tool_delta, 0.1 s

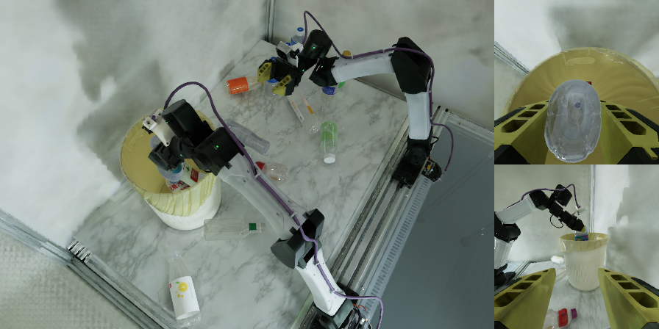R 54 720 692, -71 -10 -69, -70 3 71, 57. L -215 699 465, -66 63 40, 52 0 86, 47. Camera 1029, -1 86 51, 100 1 0

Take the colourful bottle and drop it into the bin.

R484502502504499502501 L457488549516482520493
